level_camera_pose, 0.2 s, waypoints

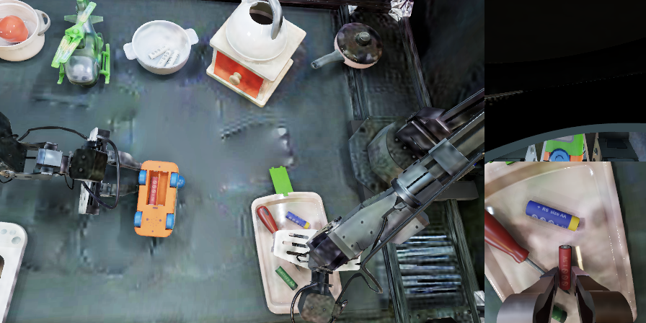R 234 698 82, 0 100 0, 99 0 -16, 12. L -71 699 214, 91 41 2, 5 -16 99, 22. Camera 713, 16 92 35, 99 -17 0
R558675270500600500599500484012 L482675303591541502505484599022

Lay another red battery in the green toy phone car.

R558674271500600500599500484000 L482675303591541502504485599000
